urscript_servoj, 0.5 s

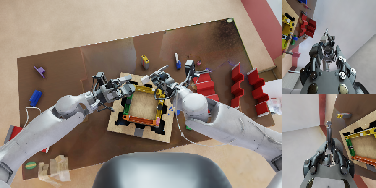R joints -18 -44 6 -112 82 22 -34, 502 -33 229, 71 49 -50, -39 -31 -87, 11. L joints 49 -37 -27 -98 -80 -7 -23, 458 68 246, 50 -87 -2, 39 20 90, 39. Camera 190 16 1005, 28 1 -96, 4 -100 0
servoj([-0.3056, -0.7641, 0.1005, -1.9634, 1.4395, 0.3783, -0.5975]) # right
rq_move(231) # right
servoj([0.8493, -0.6476, -0.4796, -1.7181, -1.3924, -0.1289, -0.4026]) # left
rq_move(172) # left

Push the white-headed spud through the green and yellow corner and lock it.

servoj([-0.3425, -0.8067, 0.1230, -1.9916, 1.4574, 0.3009, -0.7084]) # right
rq_move(255) # right
rq_move(171) # left
